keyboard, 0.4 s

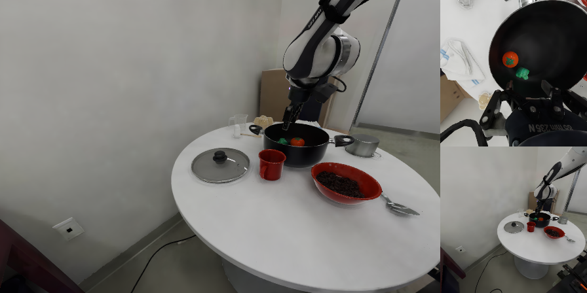R 277 244 611, -7 98 19, -69 9 -72, 76. Camera 370, -3 47 88, 100 7 0

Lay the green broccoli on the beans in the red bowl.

> a5 f45 w9 x1
